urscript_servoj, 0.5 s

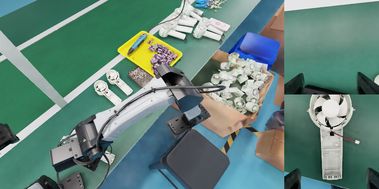R joints 87 114 94 -60 11 49, 53 109 96, 20 16 -97, 60 -80 0, 76. L joints 11 65 63 -78 -3 -5, 190 353 173, 16 8 -98, 27 -96 -4, 61. Camera -125 6 698, 44 -24 -87, -48 -88 -1
servoj([1.5245, 1.9975, 1.6456, -1.0488, 0.1942, 0.8605]) # right
rq_move(59) # right
servoj([0.1850, 1.1267, 1.1002, -1.3699, -0.0502, -0.0828]) # left
rq_move(96) # left

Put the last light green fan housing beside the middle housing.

servoj([1.5212, 2.0097, 1.6550, -1.0612, 0.1926, 0.8495]) # right
rq_move(57) # right
servoj([0.1871, 1.1081, 1.1009, -1.3734, -0.0141, -0.0622]) # left
rq_move(95) # left
